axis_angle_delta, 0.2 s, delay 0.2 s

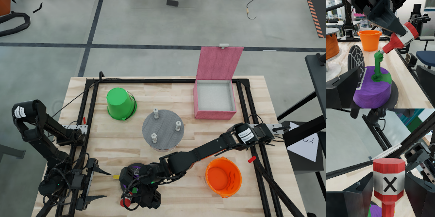R -267 153 183, -49 75 -45, 51 66 54, 36. L -220 246 157, -10 -99 -9, -99 10 0, 74. Camera -254 5 919, 44 1 -90, -1 -100 -2

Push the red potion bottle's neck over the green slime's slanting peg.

right position: 0.5 -0.1 -0.3; rotation: 0.73 -0.26 0.63 0.4; gripper: 0.0
left rotation: -0.01 0.48 -0.88 0.1; gripper: 7.5
